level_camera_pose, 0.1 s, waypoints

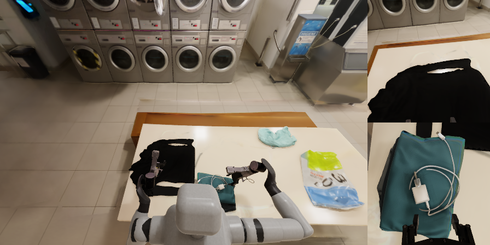R 341 1091 426, -50 87 2, -2 -4 100, 58. L -184 1072 559, 9 56 82, 99 2 -12, 71. Camera 1289, 0 74 67, 100 0 0
R585773356450587502498496600058 L454768390509556582599502488071

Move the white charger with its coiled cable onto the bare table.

R579773351459591490477500597055
